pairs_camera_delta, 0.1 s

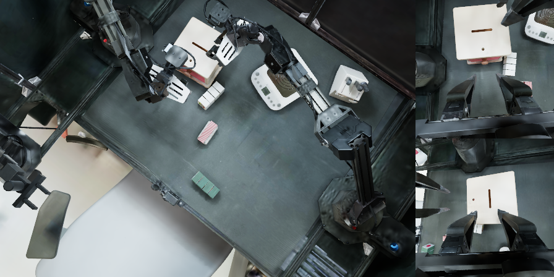R 15 -268 1109, -60 -7 80, 53 -78 34, 42. L -93 -181 1120, 30 -33 89, 83 56 -7, 43. Camera 1218, 0 -15 -99

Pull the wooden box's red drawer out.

R: position x=+1 y=-7 z=-21 rotation rx=+1.5 ry=-1.4 rz=+0.1 grip=-1 | L: position x=+1 y=-2 z=-3 rotation rx=+1.7 ry=+1.0 rz=-1.7 grip=-1
